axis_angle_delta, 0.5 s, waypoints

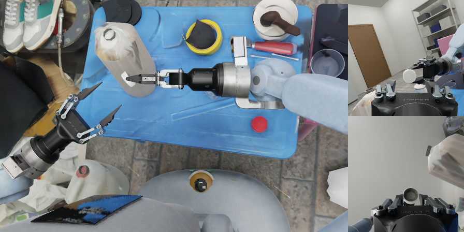R 354 52 702, 2 98 22, 27 20 -94, 34. L 319 106 704, 61 -80 0, -75 -57 -35, 63. Camera 143 -212 1333, 19 26 -95, 1 -96 -26

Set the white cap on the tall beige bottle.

right position: 0.1 0.0 0.1; rotation: -0.36 -0.68 -0.64 0.1; gripper: 1.9
left position: 2.7 -3.5 0.0; rotation: -0.56 0.45 -0.70 0.6; gripper: 6.2
